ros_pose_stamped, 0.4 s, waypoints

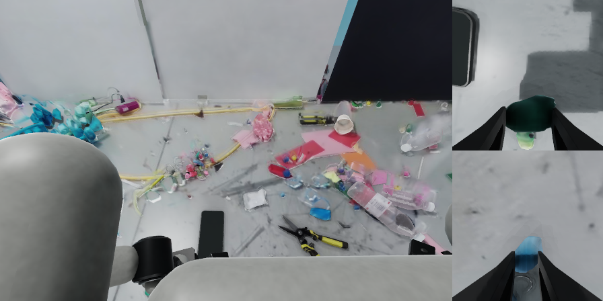R 203 -428 46, 14 20 -97, 82 -58 -1, 21. L 210 146 44, 1 -16 -99, -98 -18 1, 40. Base. Camera 64 60 676, 69 0 -72, -1 -100 0
right_pose: {position: {x: 0.2027, y: -0.4276, z: 0.0457}, orientation: {x: -0.882, y: -0.455, z: -0.108, w: 0.060}}
right_gripper: {position: 0.0211}
left_pose: {position: {x: 0.2100, y: 0.1455, z: 0.0442}, orientation: {x: 0.765, y: -0.639, z: 0.056, w: 0.056}}
left_gripper: {position: 0.0403}
base: {forward: 0.0000, left: 0.0000, turn_left: 0.000}

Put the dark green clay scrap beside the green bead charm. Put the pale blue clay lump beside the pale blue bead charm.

right_pose: {position: {x: 0.1982, y: -0.4274, z: 0.0278}, orientation: {x: -0.882, y: -0.455, z: -0.108, w: 0.060}}
right_gripper: {position: 0.0161}
left_pose: {position: {x: 0.2065, y: 0.1436, z: 0.0255}, orientation: {x: 0.765, y: -0.639, z: 0.056, w: 0.056}}
left_gripper: {position: 0.0345}
